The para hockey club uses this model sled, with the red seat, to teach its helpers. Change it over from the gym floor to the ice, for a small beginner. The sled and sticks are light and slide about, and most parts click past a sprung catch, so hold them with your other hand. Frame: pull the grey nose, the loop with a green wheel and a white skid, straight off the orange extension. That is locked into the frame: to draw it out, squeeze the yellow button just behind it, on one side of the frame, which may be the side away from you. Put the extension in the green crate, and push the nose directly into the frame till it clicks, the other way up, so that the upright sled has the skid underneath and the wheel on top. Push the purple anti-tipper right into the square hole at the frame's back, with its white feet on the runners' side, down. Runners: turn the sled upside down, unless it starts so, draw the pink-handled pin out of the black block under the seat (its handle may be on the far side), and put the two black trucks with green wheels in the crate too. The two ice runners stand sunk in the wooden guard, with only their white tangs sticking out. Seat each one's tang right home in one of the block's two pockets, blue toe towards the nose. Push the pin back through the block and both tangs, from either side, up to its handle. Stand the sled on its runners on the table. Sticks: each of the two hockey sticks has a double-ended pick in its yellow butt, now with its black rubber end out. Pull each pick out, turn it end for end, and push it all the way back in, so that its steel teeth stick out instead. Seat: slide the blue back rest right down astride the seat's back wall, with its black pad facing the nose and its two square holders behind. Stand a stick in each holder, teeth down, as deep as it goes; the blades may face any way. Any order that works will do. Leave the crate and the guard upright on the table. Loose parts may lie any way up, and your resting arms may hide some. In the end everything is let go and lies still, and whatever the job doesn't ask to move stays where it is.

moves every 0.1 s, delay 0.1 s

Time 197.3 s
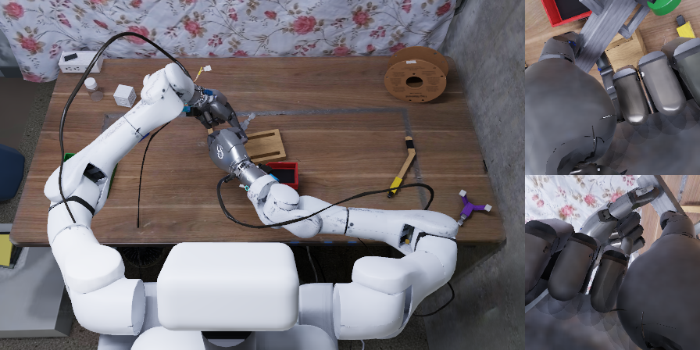C560 R476749421517552583568555451040e589728341 L480763435552563442482574565019e397714361

R507471500492503504500 L484506495505503505490
R506459501492504506500 L479509494506503506490
R504470501496503504500e500492506 L486507495504503504490
R505472505494503505500e499492507 L481509493505504506490
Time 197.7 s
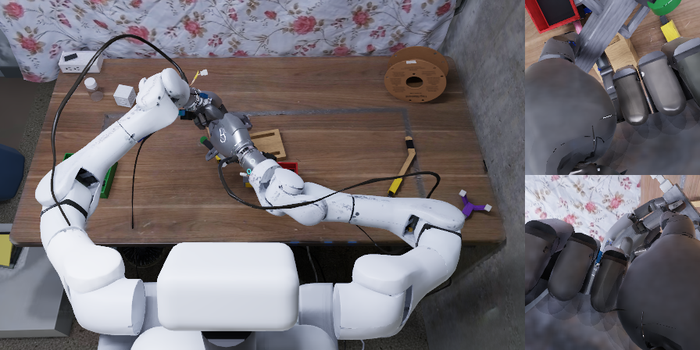C560 R478738421518562577562554443040e590723345 L474765434546570445481569570019e392714358

R507472507489504507500 L472512491508505509490
R506469509492504507500 L474512491507505508490
R506477515491505507500 L474513489507505508490
R508487520488506508500 L471515488509506509490
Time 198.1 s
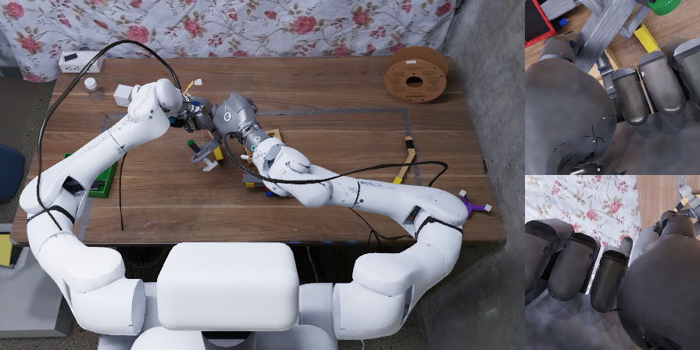C560 R480730423515575565554549431040e589719348 L464769431533580450479558579019e385714353

R508488519492505507500 L476513490507505507490
R508493517491505507500 L480516488507506508490
R509498517486506509500 L478519488510507511490
R512497509485508511500 L482524484510507512490
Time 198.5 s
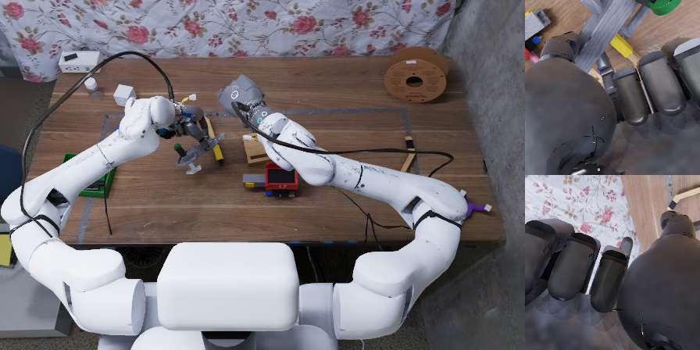C560 R483728430511586550543541420040e588717350 L454775428518590460479543588019e379714346

R512497497486508512500 L488527482510508512490
R510500481486507512500 L496530481510508511490
R511503472486508512500 L501532481510508511490
R510514474488507510500 L507531481508507510490
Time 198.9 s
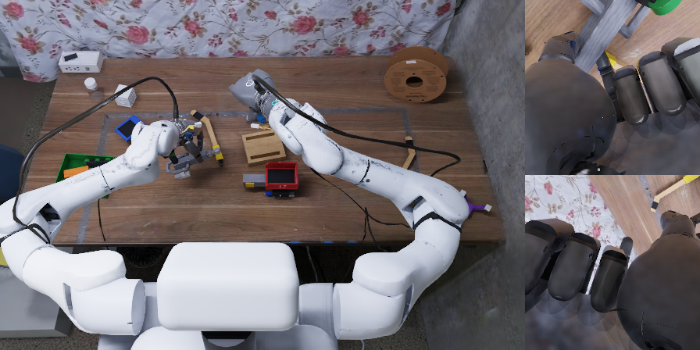C560 R488728424500595530526529408040e589718348 L451785424498597477483523596019e376716341

R509525478489506509500 L511530481507507509490
R508527483491505507500e511507484 L511525485505506507490
R506530490493503505506e510506485 L511524485504505506490
R505535495495502503506 L509522489506504507490
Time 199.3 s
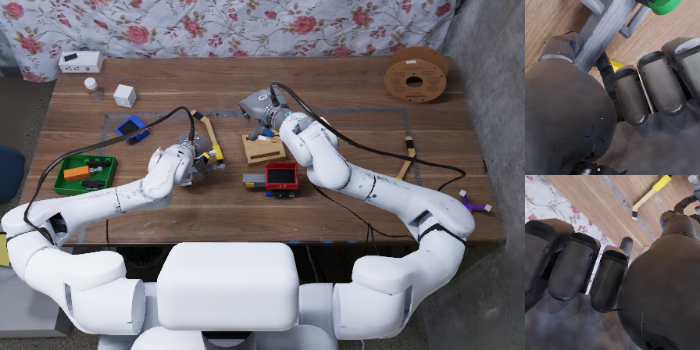C560 R490737418491598520518521404043e592722343 L454793420485598488489511599019e378721341

R505541496494503503500 L510524487506505507490
R504530497495502502500 L507519488502503505490
R505530497496502502500 L510514490501502503490
R505534499496502503500 L515509497503502503490
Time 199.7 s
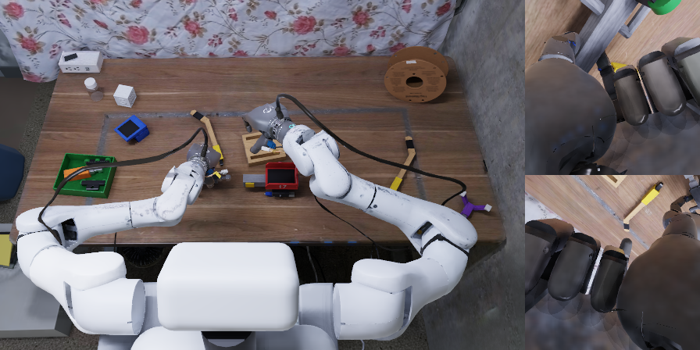C560 R491749417487598515514517402045e594726337 L457800417477597495493503600019e382725342

R505542498495502503500 L520510495502502503490
R504529499496502501500 L514508496
R504529498496502501506 L506503498
R503533499496502503506
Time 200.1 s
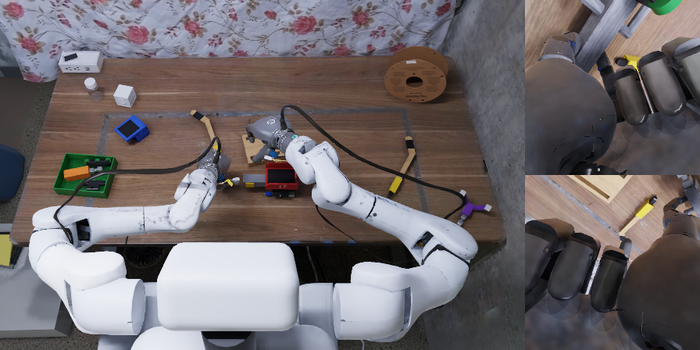C560 R493761417484598511511512401048e594730332 L463803415475597497495501600019e386728344

R504541496495502503500
R505529498496502502500
R505529498496502502500
R504532499497502502500
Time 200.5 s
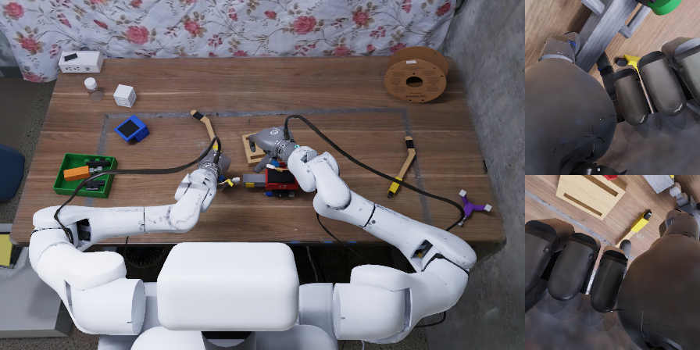C560 R494773417480598506508508401050e594734328 L463803415475597497495501600019e386728344

R504535497496502502500
R502529497496501502500
R501517498497500501500
R501513499498500501506
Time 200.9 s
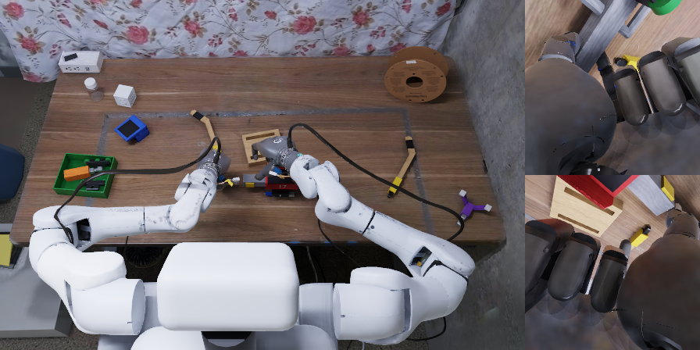C560 R495784416478597502506503400050e594736325 L463803416475597497495501600019e386728344

R500514499498501502506
R502515498
R501512498 Le500504496
R501509499499500501500 Le500504496
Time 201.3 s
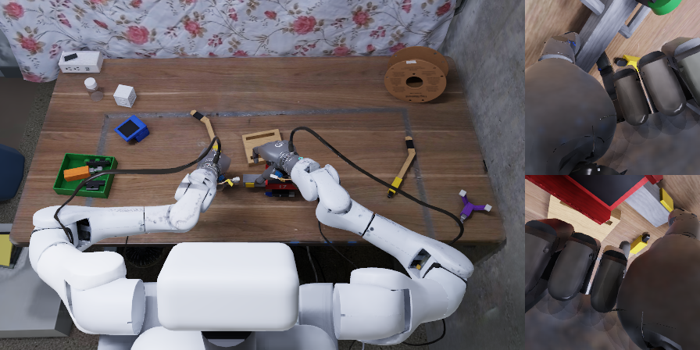C560 R495789416476597501505502400055e594738323 L463802416474597498495501600019e386728344

R500510499 L500502499
R501509499
R500509499499501501500
R500509498
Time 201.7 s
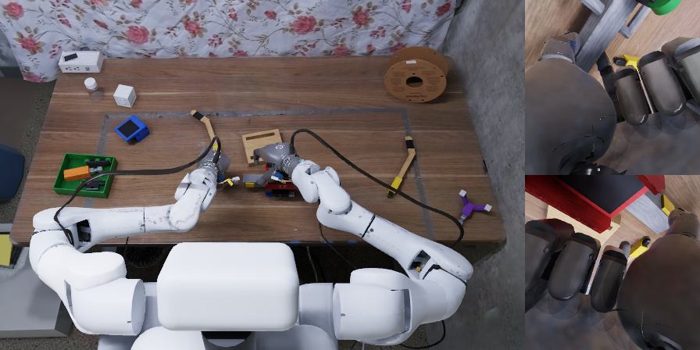C560 R495791416475597500504501400055e593738323 L463803416475597497495501600019e386729343

R500506498
R500503499
R499502499
R499501499
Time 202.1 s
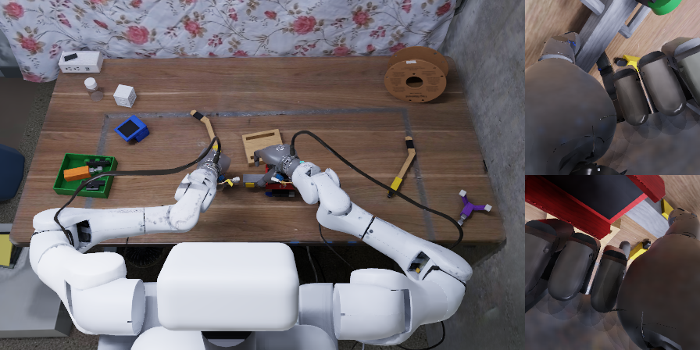C560 R496793416475597500504501400055e593739322 L463803416475597498495501600019e386729343

R499501498
R500501498
R500501499
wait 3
R498508500 L502500503500502500490
R497514500499501500500 L503500505500503499490
R496516499 L501500505500503499490
